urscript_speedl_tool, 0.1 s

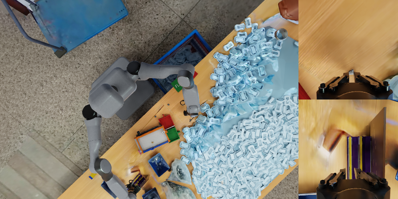R -120 1937 -757, 1 100 0, 76 0 -65, 20. L 332 1999 -201, 1 96 -26, 100 0 4, 10. Camera 2011, 1 100 -4, 100 -1 0

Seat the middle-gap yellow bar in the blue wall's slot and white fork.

speedl(in_tool([-0.003, 0.002, -0.003, 0.00, 0.00, 0.00]), a=5) # right
rq_move(196) # right
speedl(in_tool([0.001, 0.004, -0.002, 0.00, 0.00, 0.00]), a=5) # left
rq_move(255) # left
